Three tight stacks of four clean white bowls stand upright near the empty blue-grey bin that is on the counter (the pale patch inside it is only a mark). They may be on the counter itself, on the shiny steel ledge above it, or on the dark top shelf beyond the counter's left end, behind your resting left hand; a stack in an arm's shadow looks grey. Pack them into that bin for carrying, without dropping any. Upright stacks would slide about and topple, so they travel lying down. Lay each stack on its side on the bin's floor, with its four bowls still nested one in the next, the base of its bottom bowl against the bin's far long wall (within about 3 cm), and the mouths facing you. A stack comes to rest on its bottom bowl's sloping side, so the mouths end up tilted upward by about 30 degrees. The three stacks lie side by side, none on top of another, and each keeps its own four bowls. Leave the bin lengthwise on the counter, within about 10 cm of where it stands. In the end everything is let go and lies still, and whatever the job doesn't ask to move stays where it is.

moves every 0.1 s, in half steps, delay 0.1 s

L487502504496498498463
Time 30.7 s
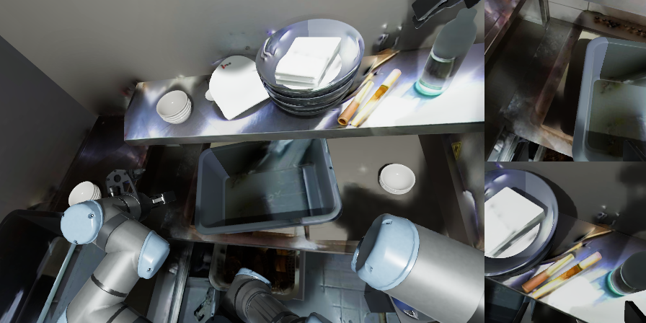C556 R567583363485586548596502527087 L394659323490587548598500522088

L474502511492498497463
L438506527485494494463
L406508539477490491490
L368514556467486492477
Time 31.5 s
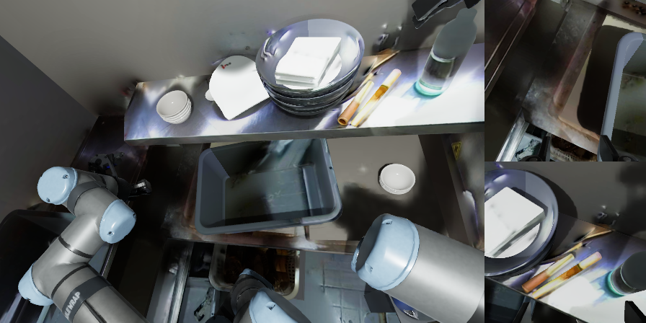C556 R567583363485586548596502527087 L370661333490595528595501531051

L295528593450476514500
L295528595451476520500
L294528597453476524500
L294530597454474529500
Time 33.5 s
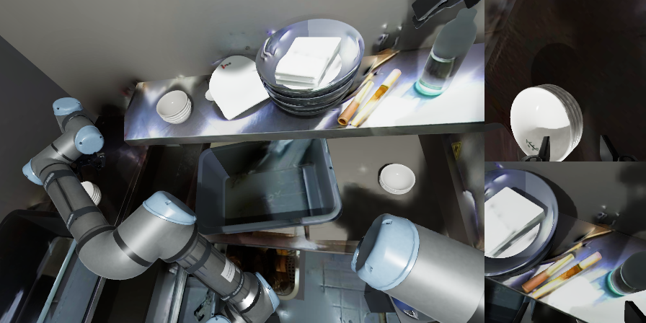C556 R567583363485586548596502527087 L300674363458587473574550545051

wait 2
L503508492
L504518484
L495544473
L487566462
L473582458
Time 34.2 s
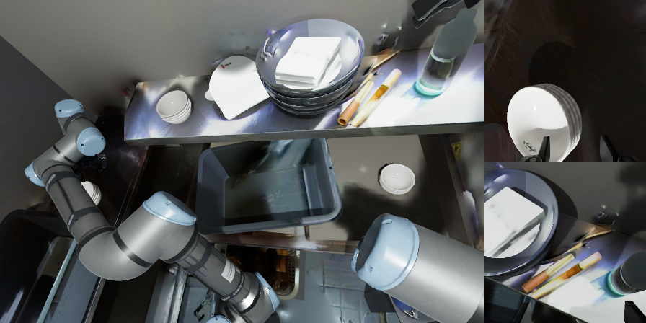C556 R567583363485586548596502527087 L300678361458587473574550545051

L465594459
L464586465
L465576471
L473560476
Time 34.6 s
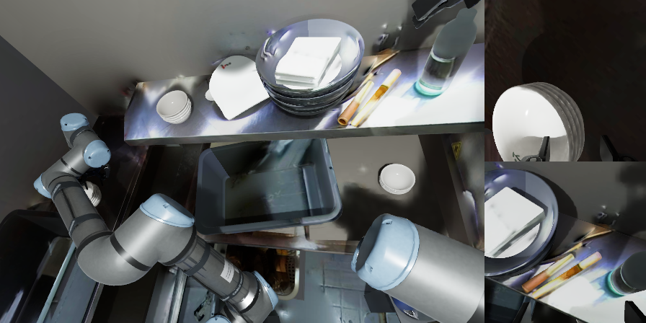C556 R567583363485586548596502527087 L296688357458587473574550545051

L478546483
L485534488500498500460
L489524491500498500460
L495514493500498500460
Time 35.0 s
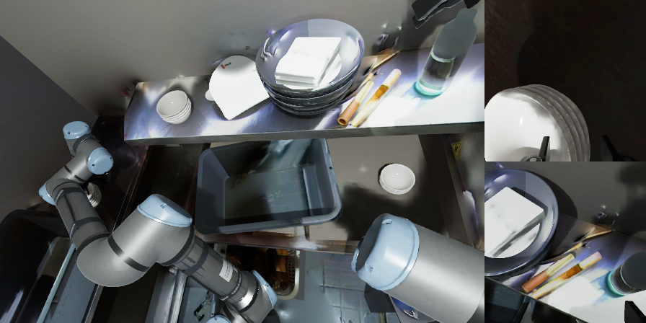C556 R567583363485586548596502527087 L294693355457587473574550545051

L497506496
L499502496500500500462
L498502498500500500476
L498502498500500500482
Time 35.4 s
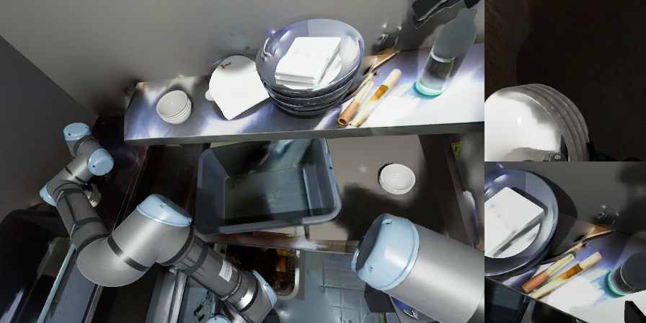C556 R567583363485586548596502527087 L293694355457587473573550546018

L500502498500500500482
L500486498500500500482
L500472498
L514448500502498500490
L526426501506494501490
L570426505516486502490
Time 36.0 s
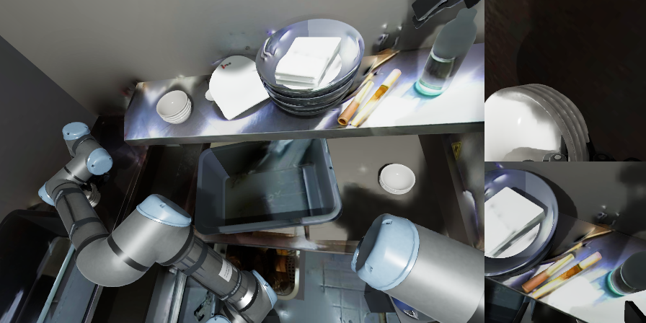C556 R567583363485586548596502527087 L294691354458587473574550546018

L612434510524478503490
L660450514534468504490
L696466514542462503490
L720480515548458502490
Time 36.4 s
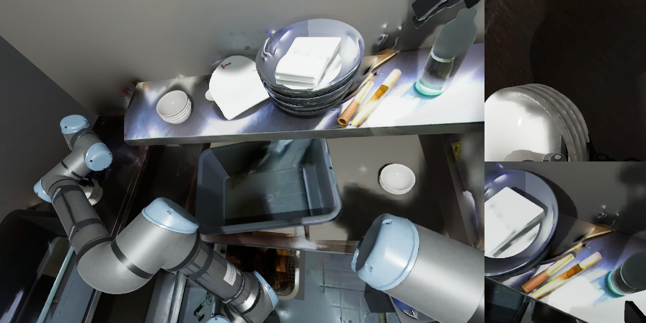C556 R567583363485586548596502527087 L308684356459589478568545558018

L732488517552456501490
L738496516557454499490
L742502514559454495490
L744506514562454492490
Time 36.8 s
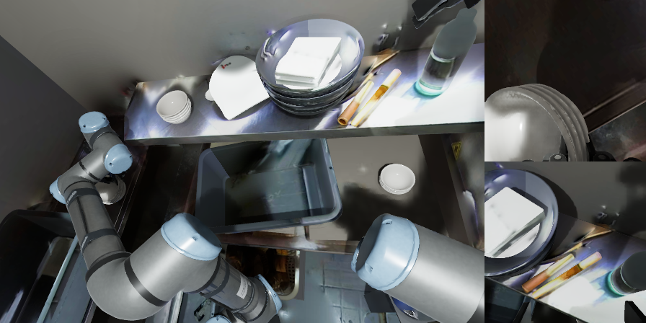C556 R567583363485586548596502527087 L336683358462592491555530578018

L744510512562454488490
L744512512563456482490
L745514510563456478490
L745514508564458472490
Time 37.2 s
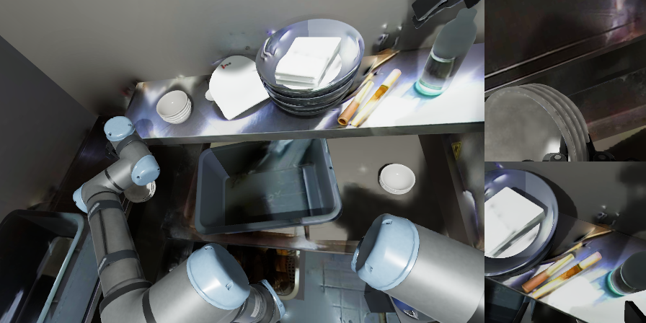C556 R567583363485586548596502527087 L365685360467594509540506592018

L745516506563460468490
L743524504561462461490
L742532502560464457490
L732546499554468452490
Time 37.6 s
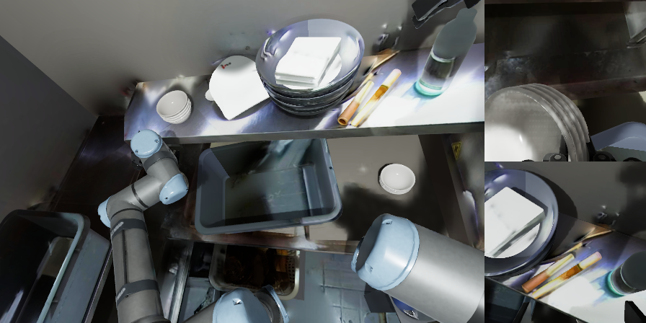C556 R567583363485586548596502527087 L394687361477593528523477595018

L720560497551470450490
L690568498540476453490
L661572500533482458490
L617564503524488467490
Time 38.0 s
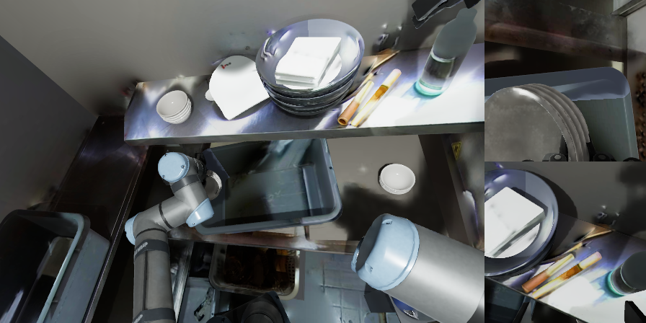C556 R567583363485586548596502527087 L417694361489590543507457590018

L580556508517492476490
L548538506510496485490
L528524505505498493490
L514512504
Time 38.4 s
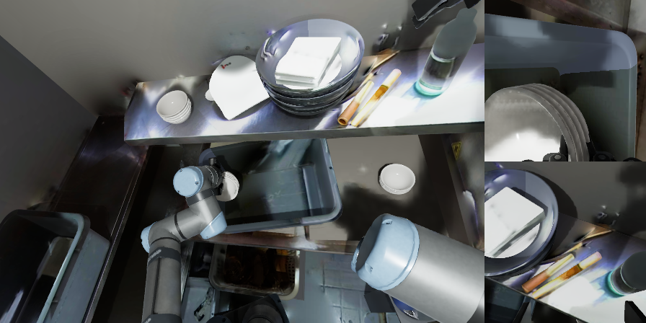C556 R567583363485586548596502527087 L428701362498586550498450586018

L508506503
L504502500
hold
hold
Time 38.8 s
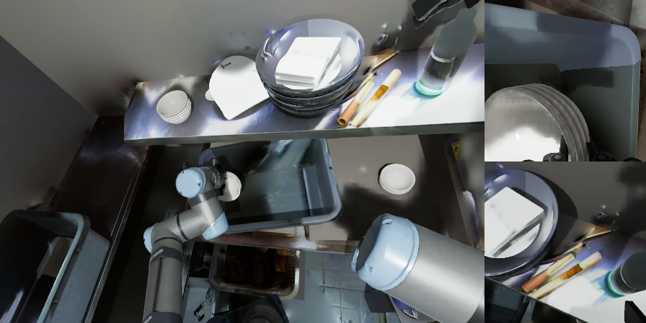C556 R567583363485586548596502527087 L429702362498586550497450586018

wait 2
L501510508
L502522516
L504554535
L506586551
L503618571
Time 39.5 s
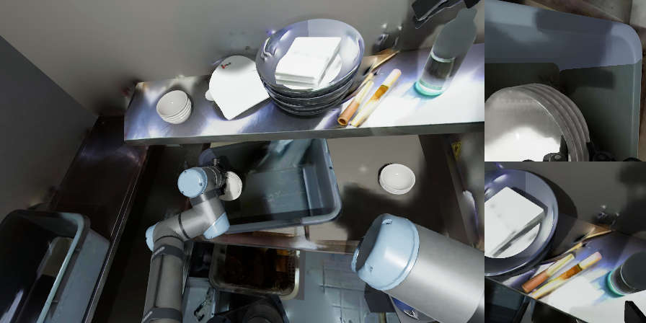C556 R567583363485586548596502527087 L429706364498586551497449586018

L502642583502498500490
L499654591
L497662592
L497650586
